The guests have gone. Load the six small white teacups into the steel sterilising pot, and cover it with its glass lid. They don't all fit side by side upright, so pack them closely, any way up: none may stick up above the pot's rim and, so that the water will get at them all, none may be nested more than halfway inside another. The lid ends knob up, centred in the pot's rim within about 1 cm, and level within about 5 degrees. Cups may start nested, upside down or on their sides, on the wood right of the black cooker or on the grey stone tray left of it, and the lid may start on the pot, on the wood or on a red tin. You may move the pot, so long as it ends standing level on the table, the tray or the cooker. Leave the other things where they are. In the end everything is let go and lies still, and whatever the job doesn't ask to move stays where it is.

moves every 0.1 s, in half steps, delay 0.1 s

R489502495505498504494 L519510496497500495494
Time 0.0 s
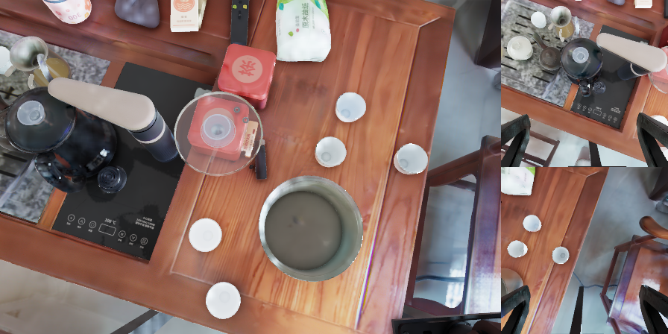C575 R596583286496588547600499510098 L420581273495587548600500510098

R477506492511496509494 L538520491493498490494
R461506486517492515487 L559534483490498485487
R447498483525490519487 L573538476487494482487
R440492483530488523487 L576536472488492479487
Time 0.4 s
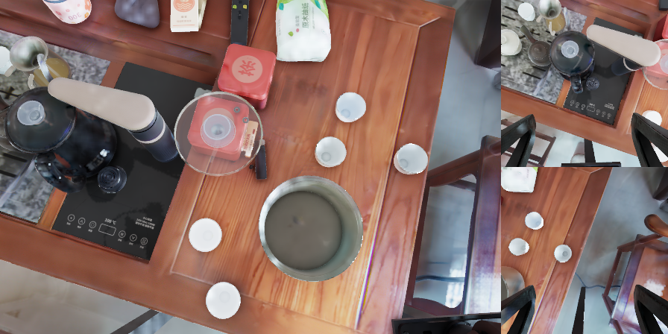C575 R594586284493587548599501511085 L426586272499590544600497508085

R438494487530488526490 L576536469489490481490
R438494492531486527494 L573540469485488481494
R437494493529484528500 L573540469486488483500
R450490498525488522500 L551526479489488488500
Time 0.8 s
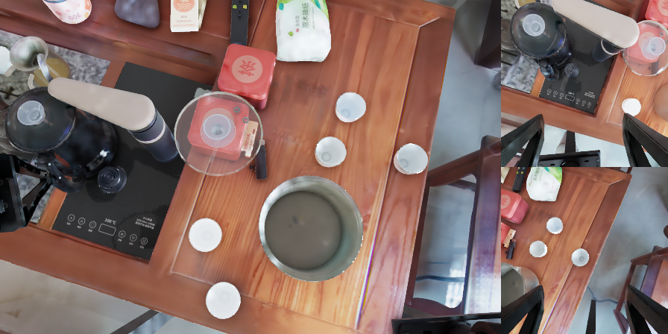C575 R586588280482580557598509518073 L440592268508593536599489508072

R450486498525486522500 L549530476489488488500
R447488498523484523500 L552532474489488491500
R442494489524482525500 L567540466485490489500
R451488493522484521500 L549528473489490491500
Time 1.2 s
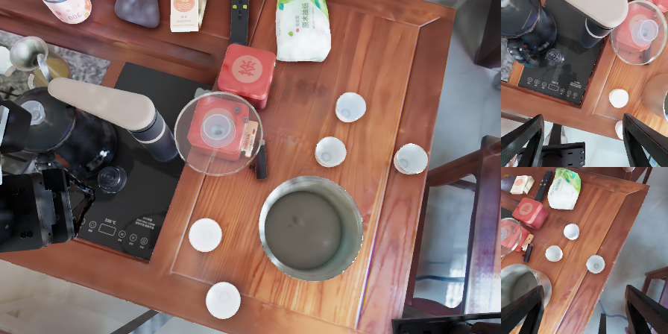C575 R579590278472572563596516525073 L449598264512595529598484510072

R451486493522482521500 L545528474488488494500
R448486492523482523500 L548532471489488495500
R440492488523478526500 L562542462485492496500
R450490491518482522500 L544532469488490496500
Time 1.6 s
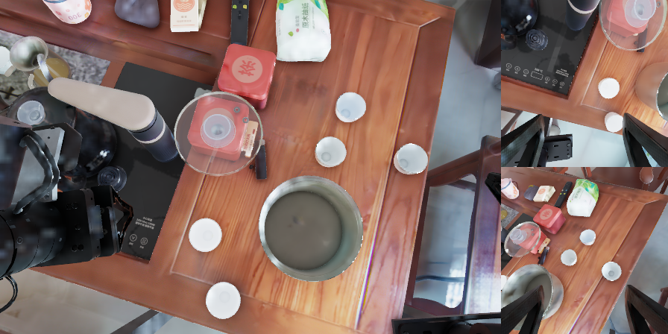C575 R572591275461564567592521534073 L459604259514597521598483512072

R453484491519480521500 L540532470489488498500
R450484491520478522500 L543538468488488501500
R444490485521474524500 L555548457484492501500
R452486487518478519500 L541538467488490501500
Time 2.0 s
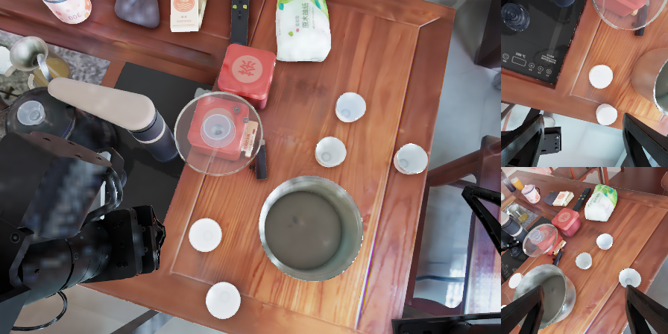C575 R566592273450555567586526543073 L467610253515598514598483513072

R453482489518478519500 L537540469488488504500
R452480487519476521500 L539544465487488506500
R448488480520474522500 L550554456486490507500
R457484484518478519500 L535544466487490506500
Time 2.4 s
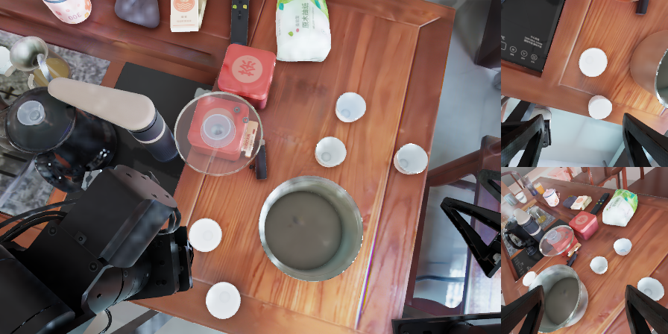C575 R560593271440547564580530553073 L475616247514599508598485514072

R455480485518476519500 L531544467490486507500
R454480486518474519500 L534548464491486508500
R449486479519470521500 L540558453489488512500
R458484481517476517500 L530548462491488511500
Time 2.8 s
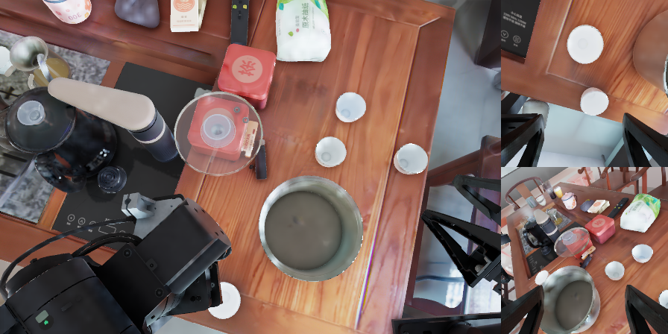C575 R554595268430539560571532563073 L482623240511599503598489516072

R458480481517474517500 L524550469494484512500
R455478480518472519500 L526554467495482513500
R450484476518468519500 L529568458494482516500
R462482480516474516500 L518552470495484513500
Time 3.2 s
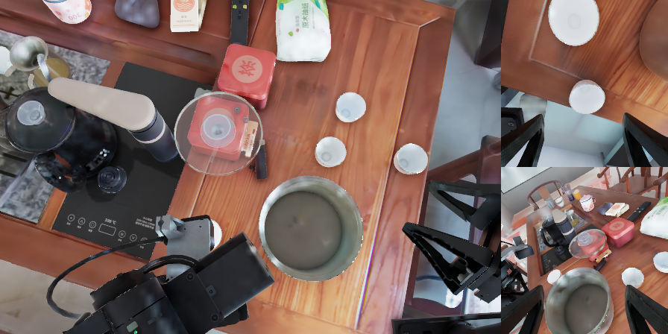C575 R548596266421531553561533572073 L488631234506600499598494519072

R457478476518468519500 L509548482498480511500
R447480473520462522500 L505548489500476510500
R435490465520452522500 L499540491498480511500
R429492461521448524500 L494528492498488511500
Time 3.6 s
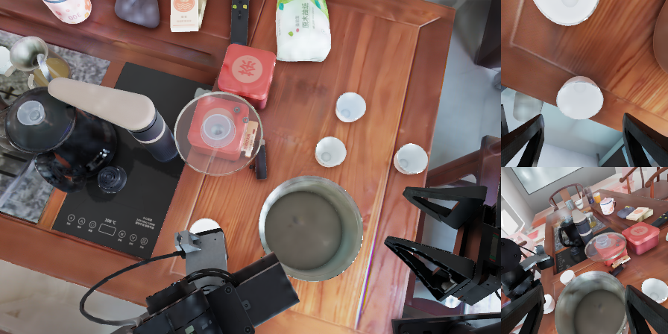C575 R541597262412523541547533582073 L492639231503600497597498526072

R432484465521448524500 L492510498500492507500
R437480466524450525500 L489504498502494506500
R453470471522462521500 L488504496500496507500
R463470472523466518500 L485504496500496507500
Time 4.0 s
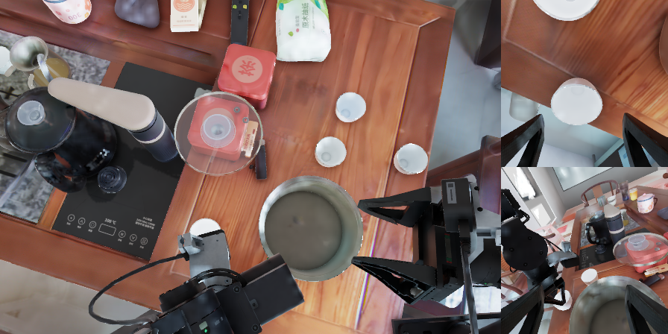C575 R531601258403514520523533591073 L493641231502600497596499529072

R469470473521470517500 L487504495498498508500
R470476474519472516500 L487504495497498507500
R474484477514474513500 L488504494497500507500
R481486479510480510500 L491502497
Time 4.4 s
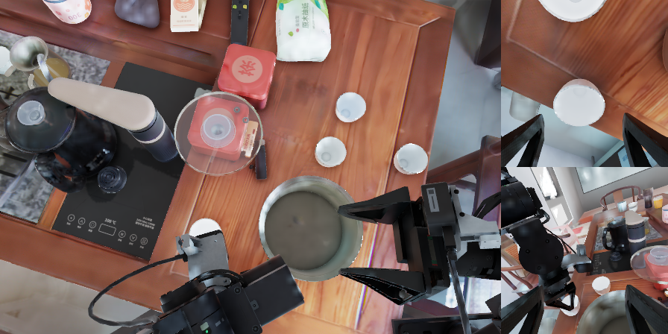C575 R526600255401507507509528595073 L492641231501600498595500530072

R484484480511482509500 L493502497
R484484477511482509500 L496502498
R484490480508482509500
R485494481507482507500
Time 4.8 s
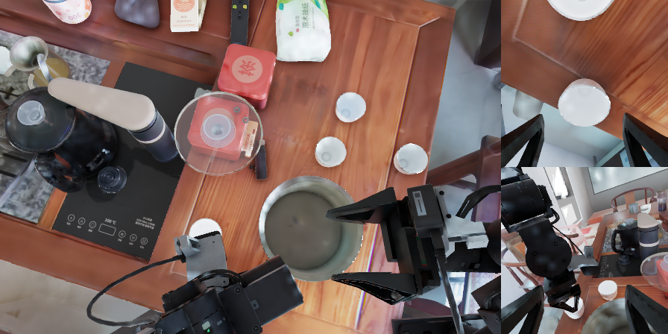C575 R523600253400504500501526597073 L491642230499600497595502530072

R490492485506486505500
R494488487506490505500
R496488488505494504500
R498490489502494503500
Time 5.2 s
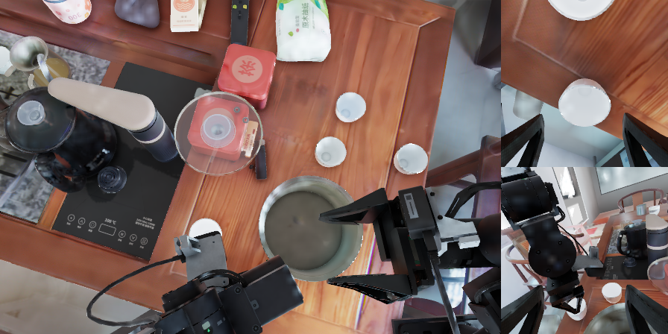C575 R522600252400503495496524597073 L491642230499600497595502530072

R499494491
R499494491
R498496494
R499498496
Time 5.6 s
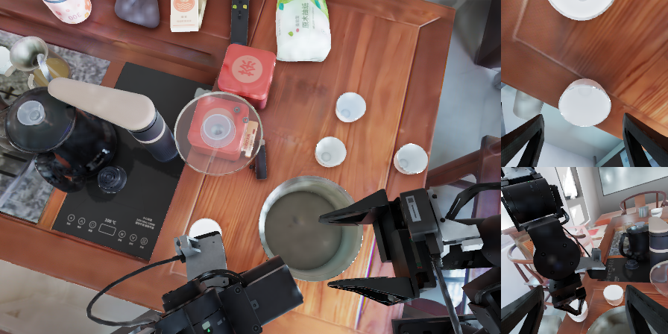C575 R522599251400502494494523597073 L491642230498600497595502530072

hold
hold
hold
hold
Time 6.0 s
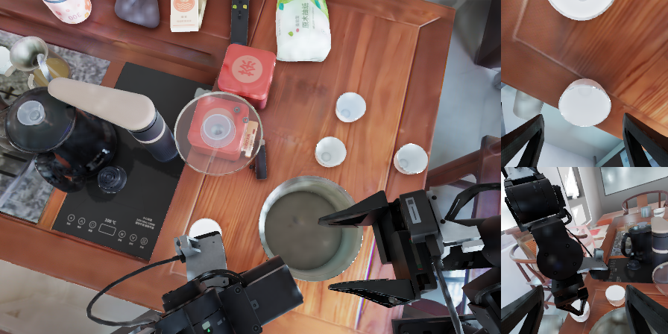C575 R522599251400501493493523597073 L491642230498600497595503530072

L503508498
L505518494502498499500
L508524494
L512524496
L515520504504498495500
L513516505503498493500
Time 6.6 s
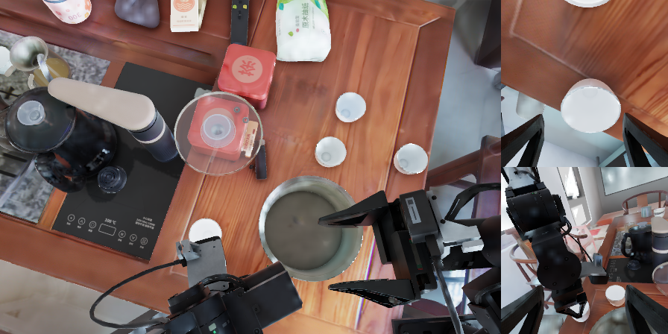C575 R522599251400501493493523597073 L490645229496600496595505529072

L513514505503498493500
L513514505504498495500
L513516505
L512512506
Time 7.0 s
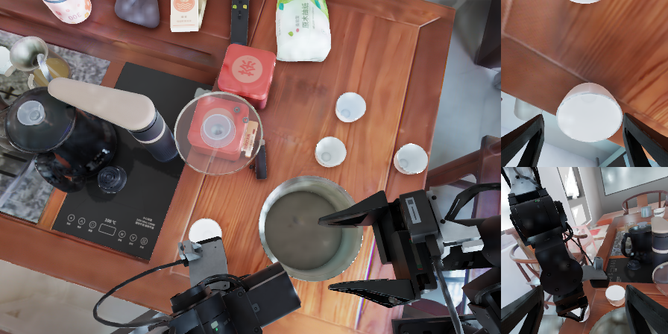C575 R522599251400501493493523597073 L491648229497600496596504529072

L511506505
L512500506504498495500
L509500506
L508500504
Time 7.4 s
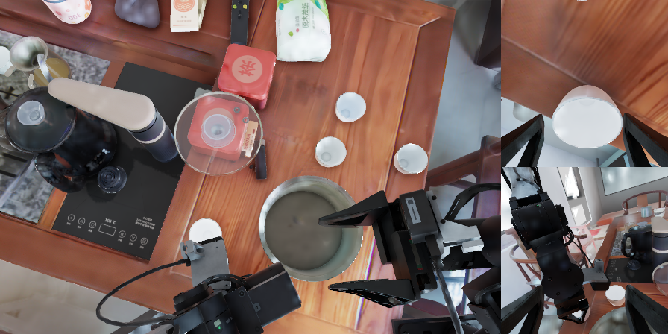C575 R522599251400501493493523597073 L491649229497600496596503529072

L508500504
L508498504
L505498504
L502498503
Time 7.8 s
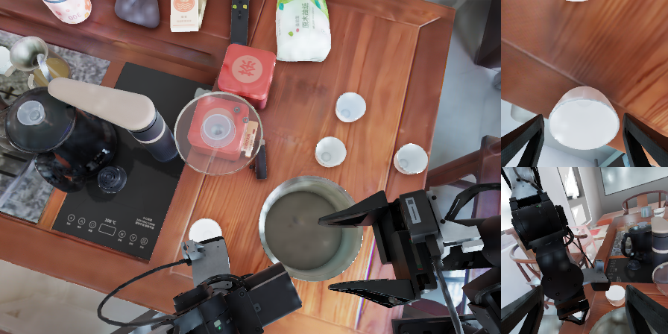C575 R522599251400501493493523597073 L492650229498600497596502530072

hold
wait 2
L500498500500500500494
L500498500499500498494
L500498500499500498487
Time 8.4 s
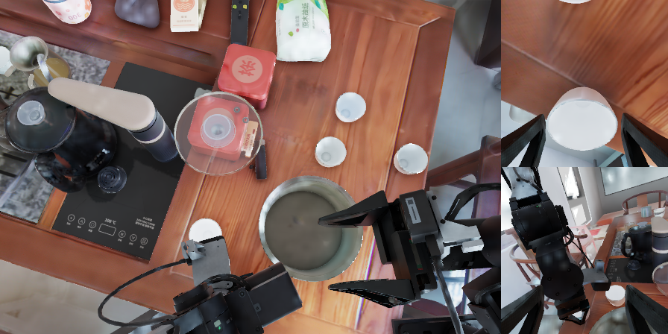C575 R522599251400501493493523597073 L492650229499600498595502530068

L500498500499500498487
L500498500500500500487
L502498499500500500487
L502496499500500500487
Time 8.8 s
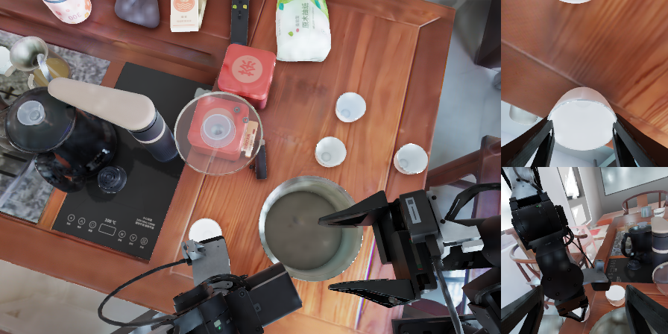C575 R522599251400501493493523597073 L492650229499600498595502530053

L500496500500500500494
L500486500500500500494
L500474500500500500494
L503466501497496492504
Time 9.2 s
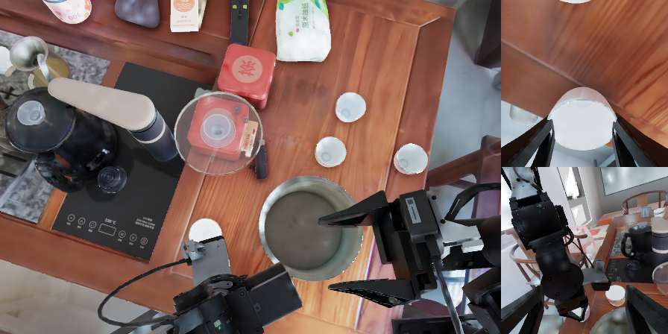C575 R522599251400501493493523597073 L492649229498600498595502530053

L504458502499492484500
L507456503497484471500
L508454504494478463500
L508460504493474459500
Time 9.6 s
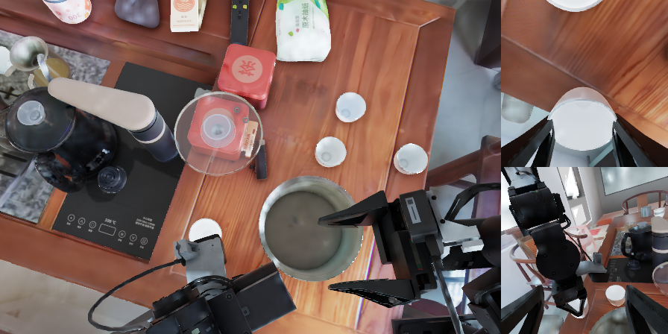C575 R522599251400501493493523597073 L493643230508600499594493534051

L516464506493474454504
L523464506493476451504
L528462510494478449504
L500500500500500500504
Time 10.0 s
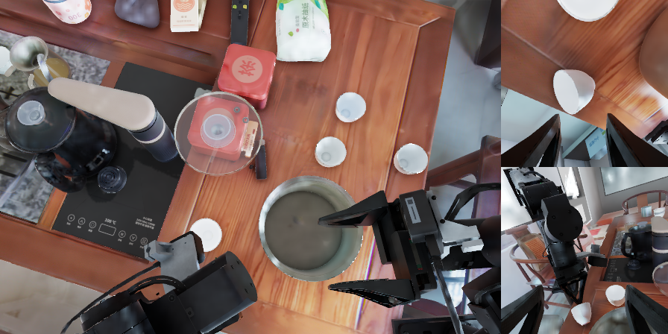C575 R522599251400501493493523597073 L492637232528596500585475547042

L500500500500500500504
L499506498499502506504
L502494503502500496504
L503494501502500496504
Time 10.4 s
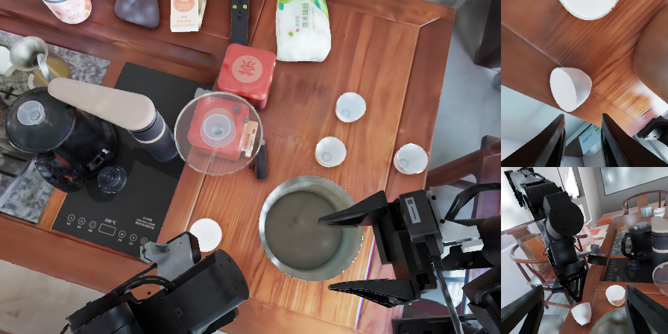C575 R522599251400501493493523597073 L493637232530595499583474549033

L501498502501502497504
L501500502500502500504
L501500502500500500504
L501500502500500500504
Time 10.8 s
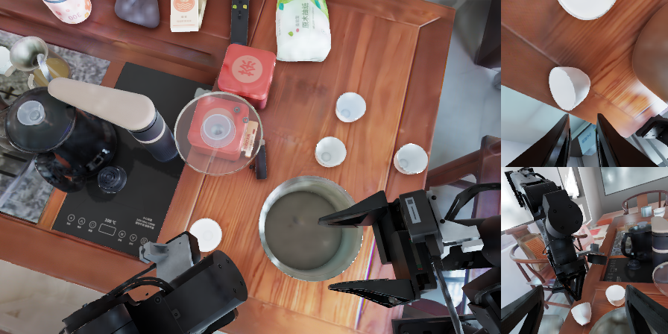C575 R522599251400501493493523597073 L493636232531595500583473548024

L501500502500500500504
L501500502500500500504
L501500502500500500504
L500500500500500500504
